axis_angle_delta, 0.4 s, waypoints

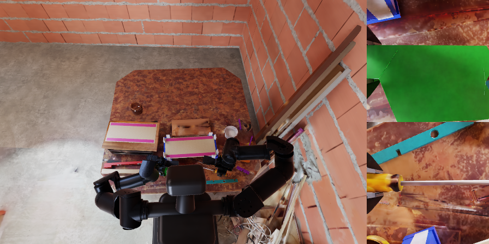R 246 -238 56, 0 0 -100, 94 -35 0, 25. L 276 127 35, -5 -17 -98, -98 21 1, 40. Camera -90 4 1328, 49 -1 -87, -4 -100 -1

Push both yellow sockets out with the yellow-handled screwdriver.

right position: 0.0 0.0 0.0; gripper: 0.0
left position: 0.2 -0.1 9.9; rotation: -0.12 -0.98 -0.18 0.5; gripper: 0.0
